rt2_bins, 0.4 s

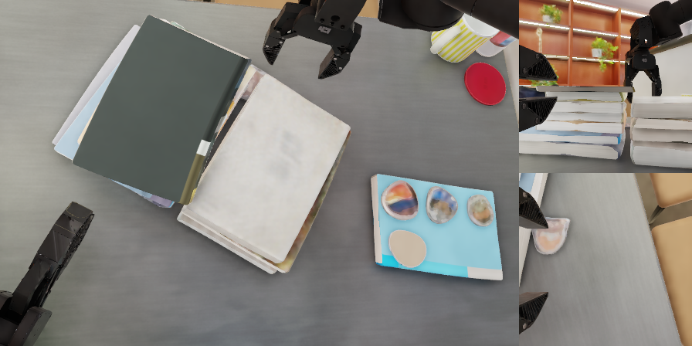R 499 -54 71, -3 -2 -100, -26 -97 2, 75. L 257 258 113, 88 -47 0, 0 0 -100, 21. Camera 144 196 733, 26 -25 -94, -6 -97 24

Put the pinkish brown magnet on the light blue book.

0 132 146 106 130 124 102 78 128 128 128 128 128 128 204
